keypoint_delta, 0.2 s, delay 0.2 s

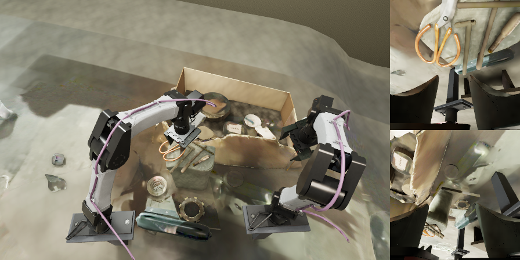R 362 774 440, 5 98 19, 32 16 -93, 86. L -70 795 462, 1 100 6, 77 3 -64, 55. Camera 1133, 0 83 56, 100 0 0

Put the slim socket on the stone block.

R500500500498499504501501496 L376485513545499540459498506
